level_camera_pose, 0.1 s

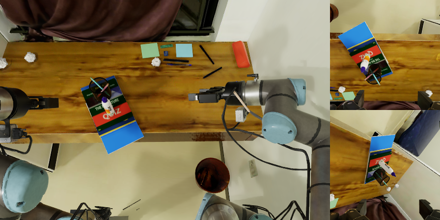R 113 668 368, -84 49 24, -53 -63 -56, 88. L -354 592 295, 0 88 47, -100 1 0, 88. Camera 1011, 2 91 42, 100 -2 0
R528667342416549524447437444088 L411648324500588547400501500088

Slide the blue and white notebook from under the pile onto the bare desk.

R500671339402514512481418446088
